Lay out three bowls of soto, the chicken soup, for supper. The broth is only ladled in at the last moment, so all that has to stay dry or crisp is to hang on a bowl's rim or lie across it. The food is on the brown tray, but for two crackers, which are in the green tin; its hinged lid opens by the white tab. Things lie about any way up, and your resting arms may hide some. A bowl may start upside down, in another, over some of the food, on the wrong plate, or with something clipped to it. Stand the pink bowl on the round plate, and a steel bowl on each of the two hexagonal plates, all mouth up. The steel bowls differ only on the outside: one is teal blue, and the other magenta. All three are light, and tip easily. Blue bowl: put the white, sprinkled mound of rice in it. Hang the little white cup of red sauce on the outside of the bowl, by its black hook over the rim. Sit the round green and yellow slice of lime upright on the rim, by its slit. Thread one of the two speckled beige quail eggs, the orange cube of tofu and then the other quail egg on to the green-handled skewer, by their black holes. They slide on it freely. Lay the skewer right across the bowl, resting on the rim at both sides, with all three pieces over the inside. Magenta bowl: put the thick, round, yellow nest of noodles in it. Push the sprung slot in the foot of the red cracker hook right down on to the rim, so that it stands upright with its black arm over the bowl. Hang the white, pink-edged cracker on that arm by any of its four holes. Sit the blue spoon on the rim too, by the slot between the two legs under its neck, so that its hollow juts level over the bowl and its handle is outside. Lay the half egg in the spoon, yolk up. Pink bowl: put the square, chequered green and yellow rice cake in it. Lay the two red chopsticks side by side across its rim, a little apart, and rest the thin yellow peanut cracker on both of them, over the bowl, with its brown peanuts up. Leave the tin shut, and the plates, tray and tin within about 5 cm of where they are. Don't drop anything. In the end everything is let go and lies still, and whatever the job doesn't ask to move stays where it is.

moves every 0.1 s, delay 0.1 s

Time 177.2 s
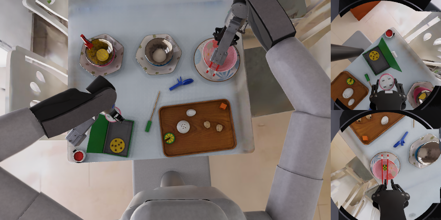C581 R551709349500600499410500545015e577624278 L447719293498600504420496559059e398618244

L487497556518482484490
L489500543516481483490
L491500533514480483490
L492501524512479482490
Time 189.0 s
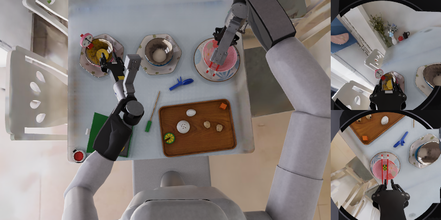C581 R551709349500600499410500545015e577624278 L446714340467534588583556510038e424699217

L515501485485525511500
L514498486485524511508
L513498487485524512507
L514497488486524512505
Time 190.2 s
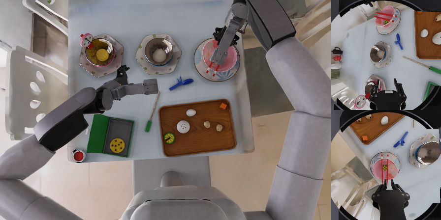C581 R551709349500600499410500545015e577624278 L465719319520587544503544410060e392654235

L514499490486524511500
L515500490487524511509
L516501489488525511509
L518503486489526511506
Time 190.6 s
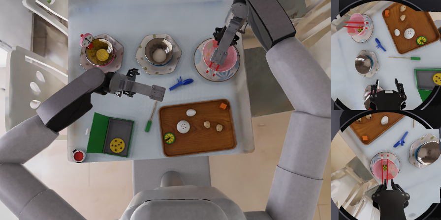C581 R551709349500600499410500545015e577624278 L471719313517597517464522409068e399648247

L520504485491526511500
L523506482494528510500e525482526
L525508479497529508500e524480524
L525509477501530508500
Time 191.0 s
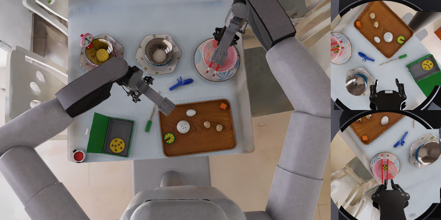C581 R551709349500600499410500545015e577624278 L480722305507600502429507430069e408643257

L527510475504530506500
L531512471505531504500
L531513470507531503500e518486513
L531513469508531502500e521482514
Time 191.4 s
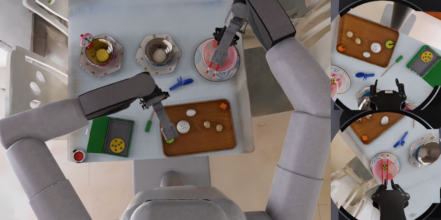C581 R551709349500600499410500545015e577624278 L493726295504600508406506467069e416640263

L528513471508531503500
L529513470507530503500
L531513469507530503500
L530514469507530502500e533489514
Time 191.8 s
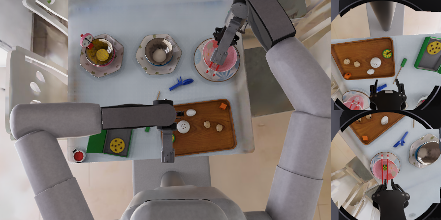C581 R551709349500600499410500545015e577624278 L505731284506598519401504511069e425636268

L529514469507529502500e536488513
L520510478506523503500
L515507483504516502500
L507504493502508501500
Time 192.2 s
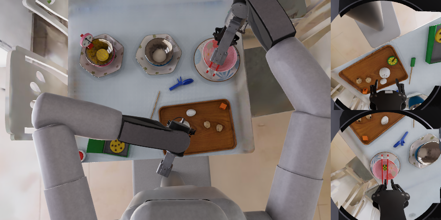C581 R551709349500600499410500545015e577624278 L515735275511596525410499543069e435634272

L502502496
hold
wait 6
L501510504
L502521507
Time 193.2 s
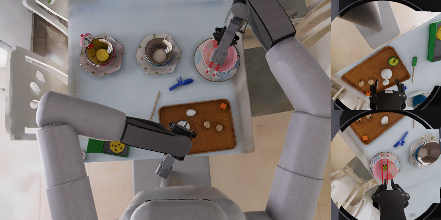C581 R551709349500600499410500545015e577624278 L516737275512596525411499546069e438635272

L502524505
L502522503
L502516502
L500512501
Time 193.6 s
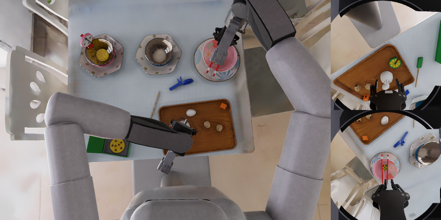C581 R551709349500600499410500545015e577624278 L517745277511596525411499545069e440639273

L501508501
L501507501
L500504500500500500487
L499501499500500500487e496506499
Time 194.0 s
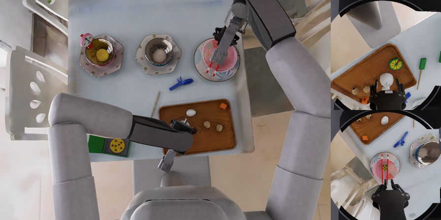C581 R551709349500600499410500545015e577624278 L517747278511596525411499545065e441641273

L500499499500500500460e496506499
L501499498500499499460
L501500499500500499460
L501500499500500500460
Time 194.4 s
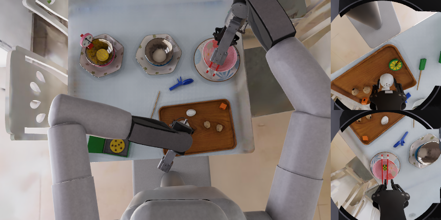C581 R551709349500600499410500545015e577624278 L517747277511596525411499546053e440642272

L500500499500500500460
hold
L501487500
L501474500
L500459508500498499490
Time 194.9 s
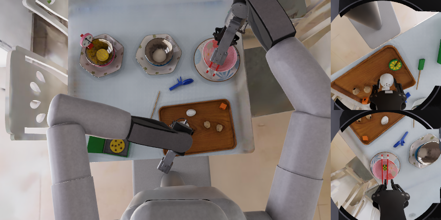C581 R551709349500600499410500545015e577624278 L517743277511596524411499546053e438639272

L497451514500497499490
L493450531502494499490
L489454542502492500490
L484472556502489500490
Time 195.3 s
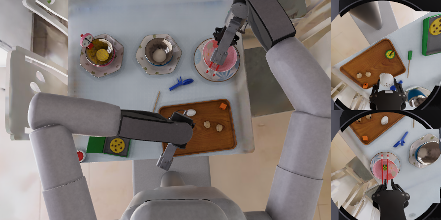C581 R551709349500600499410500545015e577624278 L513725286509597524408499539053e433630271

L482488564502488499490e494489497
L479497564501487499490e498496499
L477498565501487500490
L478500563500486500490
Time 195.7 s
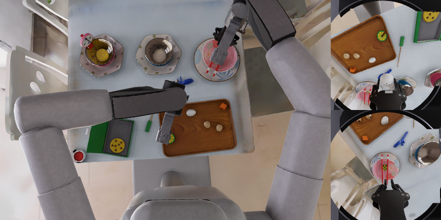C581 R551709349500600499410500545015e577624278 L506721311505596527403499523053e432627270

L478501563500486500490
L479501562500487500490
L479501562500487500490
L481504558501488500490
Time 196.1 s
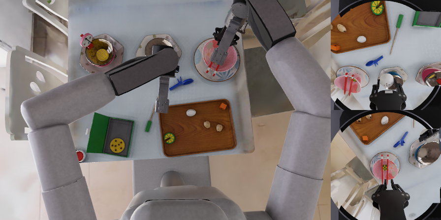C581 R551709349500600499410500545015e577624278 L497721337500596527400499505053e437631272

L481506555501489500490
L486511539500494501490e527525504
L490513527500497501490e522523502
L500510510
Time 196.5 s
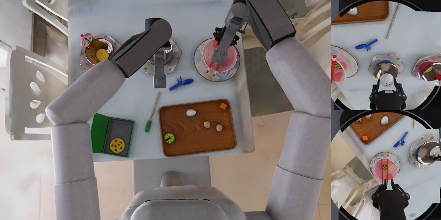C581 R551709349500600499410500545015e577624278 L490725354497596528400498496053e446637274

L501503503
hold
hold
hold
